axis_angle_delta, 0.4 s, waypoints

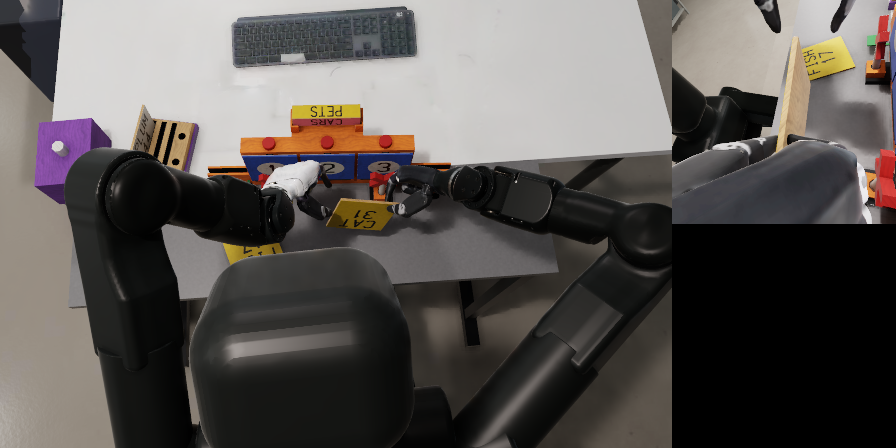R 394 -115 181, -37 69 -62, 93 22 -30, 5, tips -21 99 164, -22 129 171, -27 102 120, -46 104 116, -64 103 111. L 401 -12 213, -11 -49 -86, 99 4 -15, 45, tips -6 84 166, -5 147 176, 7 100 122, 26 105 118, 44 108 116. Camera 55 -34 1146, 31 1 -95, -2 -100 -2

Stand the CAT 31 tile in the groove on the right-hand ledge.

right position: 0.0 0.0 0.0; gripper: 0.0; thumb: 0.0 0.0 0.0; index: 0.0 0.1 0.0; little: 0.0 0.0 0.0
left position: -0.1 -2.0 1.4; rotation: 0.05 -0.79 -0.61 2.5; gripper: 4.2; thumb: 0.0 -0.1 0.0
